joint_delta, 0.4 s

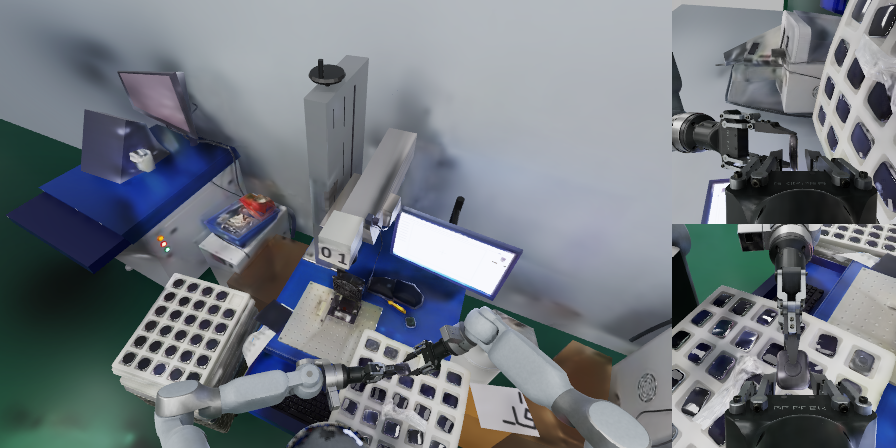R joints 23 25 -78 93 40 2 -67, 402 -207 154, -13 63 -76, 98 21 1, 40. L joints 23 -51 55 -101 42 -8 -5, 395 -183 151, 21 -96 -17, -3 17 -99, 27. Camera -40 -18 1295, 68 4 -73, 5 -100 -1

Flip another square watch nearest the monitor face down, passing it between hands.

R495497498477500465527460 L500557500469499477482506
